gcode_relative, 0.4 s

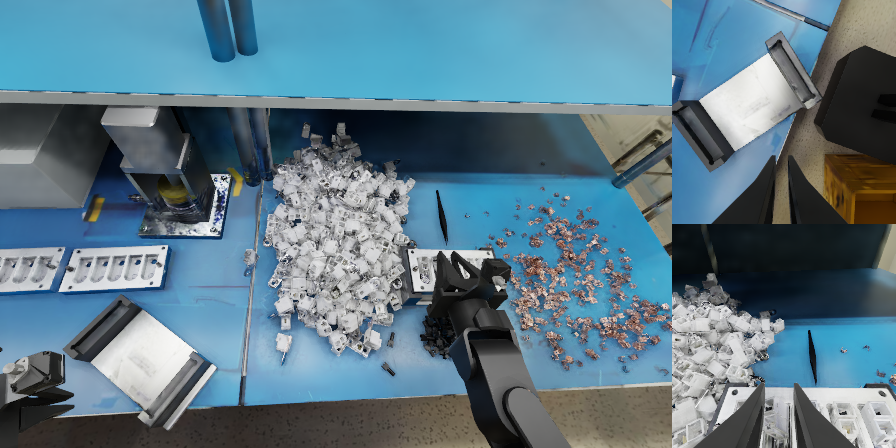R 630 -308 90, 97 -2 -23, -2 -100 -3, 21. L 452 205 133, 11 -32 -94, -94 -34 0, 9. Camera 432 -68 553, 50 -10 -86, -7 -99 8

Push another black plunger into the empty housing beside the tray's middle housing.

T1 G91 G1 X2.9 Y1.5 Z0.3 A-0.5 B9.3 C-0.8 S21.5
T2 G91 G1 X0.0 Y0.0 Z0.0 A0.0 B0.0 C0.0 S9.2
